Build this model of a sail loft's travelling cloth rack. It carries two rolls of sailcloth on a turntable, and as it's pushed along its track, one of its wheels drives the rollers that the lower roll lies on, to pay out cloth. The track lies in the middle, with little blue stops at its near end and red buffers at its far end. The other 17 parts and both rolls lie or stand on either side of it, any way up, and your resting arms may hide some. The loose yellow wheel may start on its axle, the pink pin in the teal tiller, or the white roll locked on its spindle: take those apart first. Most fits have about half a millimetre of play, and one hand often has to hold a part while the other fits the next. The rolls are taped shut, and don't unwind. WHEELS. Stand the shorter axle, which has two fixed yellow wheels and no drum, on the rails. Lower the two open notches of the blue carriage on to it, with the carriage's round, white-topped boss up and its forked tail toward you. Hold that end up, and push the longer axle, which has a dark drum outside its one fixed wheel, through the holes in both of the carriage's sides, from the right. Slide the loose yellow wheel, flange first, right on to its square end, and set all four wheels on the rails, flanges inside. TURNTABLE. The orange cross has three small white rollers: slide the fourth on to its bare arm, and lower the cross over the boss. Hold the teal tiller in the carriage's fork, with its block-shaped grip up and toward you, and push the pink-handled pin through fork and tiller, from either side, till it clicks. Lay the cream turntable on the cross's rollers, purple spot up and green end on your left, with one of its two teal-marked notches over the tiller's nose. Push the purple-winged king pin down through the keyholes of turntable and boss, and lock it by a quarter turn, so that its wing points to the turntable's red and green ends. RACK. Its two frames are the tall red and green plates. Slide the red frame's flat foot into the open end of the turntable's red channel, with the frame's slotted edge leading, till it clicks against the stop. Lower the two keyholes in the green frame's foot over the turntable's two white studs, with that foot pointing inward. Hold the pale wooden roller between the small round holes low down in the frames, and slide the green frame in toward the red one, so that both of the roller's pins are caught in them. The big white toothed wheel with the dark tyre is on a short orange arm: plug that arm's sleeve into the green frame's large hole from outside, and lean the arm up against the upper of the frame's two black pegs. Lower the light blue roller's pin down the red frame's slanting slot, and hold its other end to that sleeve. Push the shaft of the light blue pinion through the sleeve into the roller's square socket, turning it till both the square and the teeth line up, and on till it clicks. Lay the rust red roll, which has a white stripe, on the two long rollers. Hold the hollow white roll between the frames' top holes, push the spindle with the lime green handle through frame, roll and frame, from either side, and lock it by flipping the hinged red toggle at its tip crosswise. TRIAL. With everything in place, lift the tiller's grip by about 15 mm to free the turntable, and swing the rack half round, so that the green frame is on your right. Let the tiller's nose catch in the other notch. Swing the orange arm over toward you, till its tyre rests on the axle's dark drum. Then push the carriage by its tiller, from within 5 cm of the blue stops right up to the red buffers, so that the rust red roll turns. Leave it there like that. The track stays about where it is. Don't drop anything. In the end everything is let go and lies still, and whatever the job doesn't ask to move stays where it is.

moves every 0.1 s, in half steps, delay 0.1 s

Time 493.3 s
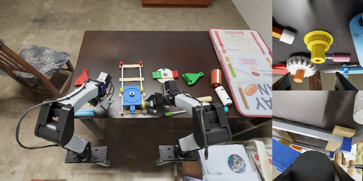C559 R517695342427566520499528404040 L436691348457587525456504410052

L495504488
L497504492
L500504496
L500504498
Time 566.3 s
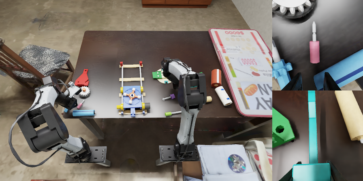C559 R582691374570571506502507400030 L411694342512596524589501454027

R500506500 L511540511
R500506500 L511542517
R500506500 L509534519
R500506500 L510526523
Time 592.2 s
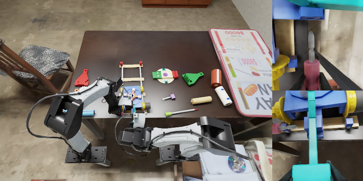C559 R500691313481570569598518508030 L480695325528593477509473404015

R496516496499498478490 L508504501
R496520494498498476490 L508504501
R497518492497498480490 L506502502
R497514492497498486490 L504500502
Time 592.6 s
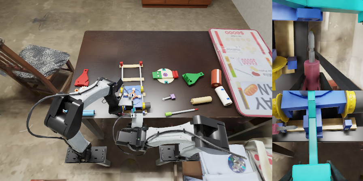C559 R500693314488571570599509508030 L481695325529593477509474404015

R497506492497498492490
R495504492498498494490
R497504492498498494490
R497504492498498494490
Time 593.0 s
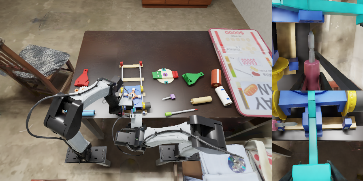C559 R500694314488571569599509508030 L481695326529593478509475404015

R498504494498498494490
R498502496
R498502496
R498502496
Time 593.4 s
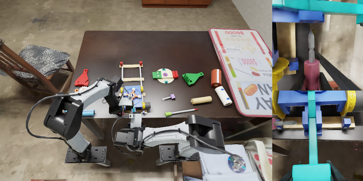C559 R500694313490572569600506508030 L481695326529593478509475404015

hold
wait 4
L504500500
L506500504
L510500503
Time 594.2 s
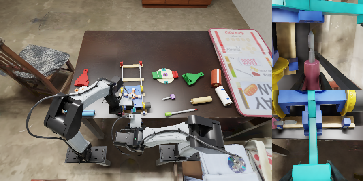C559 R500694313490572569600506508030 L481695326529593478509475404015

L510500505
L510500507
L506500508
L507500510
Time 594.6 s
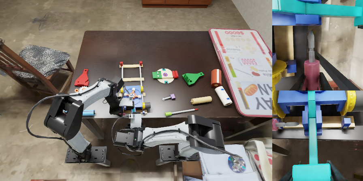C559 R500694313490572569600506508030 L482695325529593478509474404015

L507500510
L505500510
L505500510
L505500510
L505502508
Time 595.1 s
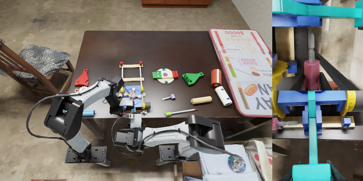C559 R500694313490572569600506508030 L483695326529593478509475404015

L502502504
hold
hold
hold
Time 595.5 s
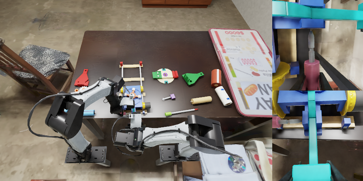C559 R500694313490572569600506508030 L483695326529593478509474404015

R500500502 L502500500
R500500504 L506500500
R500502506498502500490 L506502502
R500502506 L508502501
R498502506 L506500502
R498502504 L504500502
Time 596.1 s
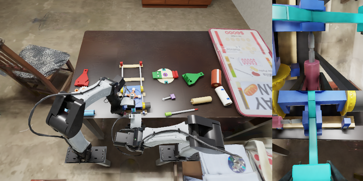C559 R500694313490572569600505508030 L484695326529593478509474404015

R498502504 L504498500
R498500504
R498502504 L502502500
R498500504
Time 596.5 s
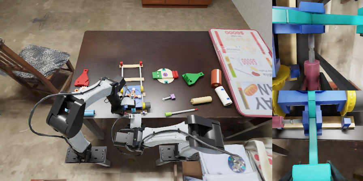C559 R500694313491572569600505508030 L484695326529593478509474404015

L504502502
L508500501
R500502502 L514500501
R500504502 L518500501
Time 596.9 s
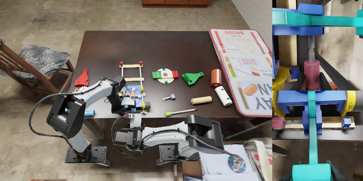C559 R500694314491572569600505507030 L485695327529593478509474404015

L514500499
R500502502 L508500499
R500502502
R498500500
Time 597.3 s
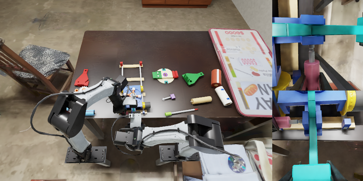C559 R500694314491572569600506507030 L487695327529593479509475404015

R498496498498498500490
R500498496
R500498494
R500500496
R500504498
R500502498
R500500498
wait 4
L504500500
L508498501
L512498501
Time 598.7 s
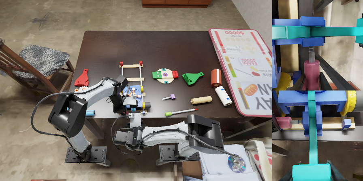C559 R500694314491572569600505508030 L487695327529593478509475404015

L514498501
L516498503502500498490
L518498503
L520496503502500496490
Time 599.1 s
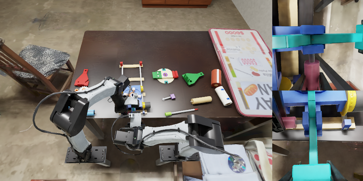C559 R500694314491572569600506508030 L489695327529593478510474404015

L524496504504500494490
L520496505504502494490
L522494505503502492490
L524494506503502492490
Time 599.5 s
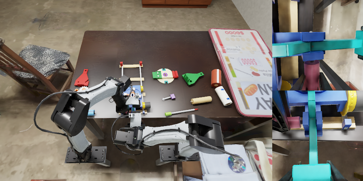C559 R500694314491572568600506508030 L490695327529593478510474404015

L522494507503502492490
L526492506503502490490
L526492506503500490490
L524492506503500490490
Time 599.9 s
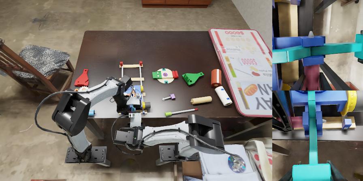C559 R500694314490572568600506508030 L491695327529593478509474404015

L524492506503502490490
L524492506503502490490
L524492506503502490490
L524492506503502490490
L524492506503502490490
L524492506503502490490
L522492505503502490490
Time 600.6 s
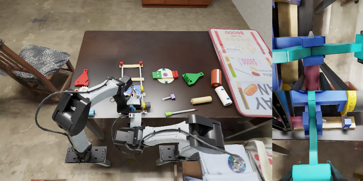C559 R500694314490572568600506508030 L492695327529593478510474404015

L520492505503502490490
L520492505503502490490
L520492505503502490490
L520492505503502490490
L520492505503502490490
L520492505503502490490
L520492505503502490490
L520492505503502490490
L520492505503502490490
R500500502500502500529 L510496503502500494527
R500502502500500500529 L502500500500500500527
R500500502502500500525 L498502500500500502521
R499488510510502499500 L476510500499496510500
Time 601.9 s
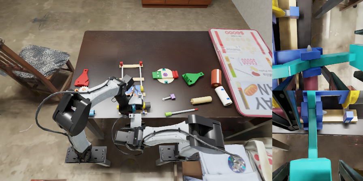C559 R500696312490576564599506509057 L496693327534591478506474403040

R497482514512504501500 L468514502499496512500
R495482514512504501500 L466514502499496514500
R496470506512504501500 L458502507499494514500
R494460492510502503500 L450490509499494516500
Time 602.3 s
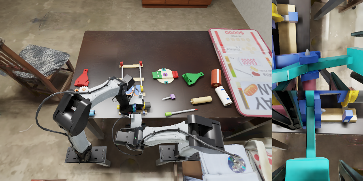C559 R501696312491575565600505508057 L497693327535591478506474404040

R495450480508502503500 L449474511499494514500
R500444472506502502500 L443462512499494514500
R507438478504506500500 L435454514499490510500
R509434485502508500500 L429448517500486506500
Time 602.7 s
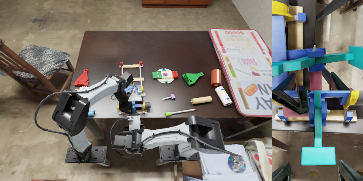C559 R498691308490574566599504510057 L495689331536591479509474404040

R510422503500510498500 L410434532508472495500
R511414515498510496500 L399420545513462483500
R514398533492512493500 L381406550520452475500
R521390547485514489500 L373404546524448470500
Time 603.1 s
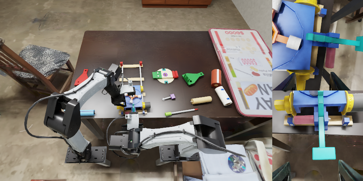C559 R496681310492574566600505506057 L483677341548588494526480406040

R531416572475512484500 L370408530528446472500
R538452586467506480500 L369416520530448472500
R547498605461498478500 L372420508534450474500
R539524612457492481500 L374420506539450477500
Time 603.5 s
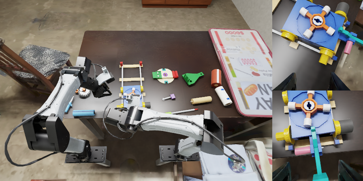C559 R501669327503581559600502493057 L462660349559577526552488416040

R536534618459484491500 L391430495537458484500
R526528623466480502500 L409440490535464488500
R530516624475476514500 L437462488526476494500
R530508628483476519500 L453482487518482497500
